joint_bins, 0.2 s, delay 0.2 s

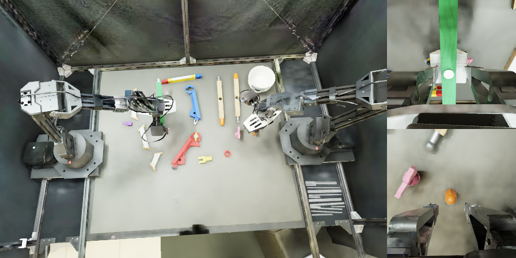R joints -17 -16 55 -3 52 47, 57 -272 59, 0 -2 -100, 49 -87 1, 35. L joints 13 11 27 34 52 83, 184 130 61, 42 2 -91, -3 100 1, 35. Camera -283 1 1022, 34 -1 -94, -5 -100 -1

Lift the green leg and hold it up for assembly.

128 140 134 128 110 128 137 128 120 124 126 131 132 0
